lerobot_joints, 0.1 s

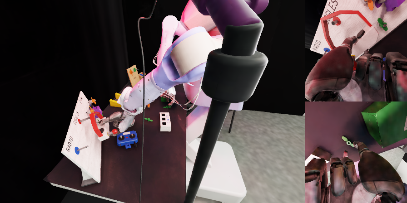R joints 119 -9 -61 111 -130 -23 4, 243 -7 46, 17 4 -98, 27 -96 0, 34, tips -53 -67 200, -49 -109 200, -28 -75 101, -8 -76 93, 11 -84 84. L joints 120 -52 -59 93 119 -28 27, 537 380 130, 96 6 -28, -27 -12 -96, 40, tips -50 71 196, -49 122 196, -28 79 96, -7 80 91, 13 87 82. Camera 236 816 597, 12 -82 -55, -99 -15 0
{"right_j1.pos": 119.0, "right_j2.pos": -8.8, "right_j3.pos": -60.6, "right_j4.pos": 111.4, "right_j5.pos": -130.3, "right_j6.pos": -23.2, "right_j7.pos": 3.9, "right_grip.pos": 36, "right_thumb_x.pos": -52.9, "right_thumb_y.pos": -66.8, "right_thumb_z.pos": 199.7, "right_index_x.pos": -48.8, "right_index_y.pos": -109.3, "right_index_z.pos": 199.9, "right_middle_x.pos": -28.2, "right_middle_y.pos": -74.5, "right_middle_z.pos": 100.9, "right_ring_x.pos": -8.4, "right_ring_y.pos": -76.1, "right_ring_z.pos": 92.8, "right_little_x.pos": 11.3, "right_little_y.pos": -83.9, "right_little_z.pos": 83.7, "left_j1.pos": 119.8, "left_j2.pos": -51.9, "left_j3.pos": -59.0, "left_j4.pos": 93.5, "left_j5.pos": 119.3, "left_j6.pos": -28.2, "left_j7.pos": 27.3, "left_grip.pos": 41, "left_thumb_x.pos": -50.4, "left_thumb_y.pos": 70.9, "left_thumb_z.pos": 196.5, "left_index_x.pos": -49.5, "left_index_y.pos": 122.0, "left_index_z.pos": 196.3, "left_middle_x.pos": -27.7, "left_middle_y.pos": 78.8, "left_middle_z.pos": 96.3, "left_ring_x.pos": -6.8, "left_ring_y.pos": 80.2, "left_ring_z.pos": 90.7, "left_little_x.pos": 12.5, "left_little_y.pos": 86.6, "left_little_z.pos": 82.2}

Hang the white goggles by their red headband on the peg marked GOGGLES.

{"right_j1.pos": 118.5, "right_j2.pos": -8.6, "right_j3.pos": -60.8, "right_j4.pos": 111.3, "right_j5.pos": -130.7, "right_j6.pos": -23.0, "right_j7.pos": 3.5, "right_grip.pos": 39, "right_thumb_x.pos": -52.8, "right_thumb_y.pos": -66.9, "right_thumb_z.pos": 199.7, "right_index_x.pos": -48.7, "right_index_y.pos": -109.0, "right_index_z.pos": 199.8, "right_middle_x.pos": -28.1, "right_middle_y.pos": -74.5, "right_middle_z.pos": 100.9, "right_ring_x.pos": -8.4, "right_ring_y.pos": -76.1, "right_ring_z.pos": 92.8, "right_little_x.pos": 11.3, "right_little_y.pos": -83.9, "right_little_z.pos": 83.7, "left_j1.pos": 120.2, "left_j2.pos": -50.7, "left_j3.pos": -59.7, "left_j4.pos": 92.9, "left_j5.pos": 121.3, "left_j6.pos": -26.8, "left_j7.pos": 26.9, "left_grip.pos": 32, "left_thumb_x.pos": -50.5, "left_thumb_y.pos": 70.6, "left_thumb_z.pos": 196.5, "left_index_x.pos": -49.5, "left_index_y.pos": 122.1, "left_index_z.pos": 196.3, "left_middle_x.pos": -27.7, "left_middle_y.pos": 78.8, "left_middle_z.pos": 96.3, "left_ring_x.pos": -6.8, "left_ring_y.pos": 80.2, "left_ring_z.pos": 90.7, "left_little_x.pos": 12.5, "left_little_y.pos": 86.6, "left_little_z.pos": 82.2}
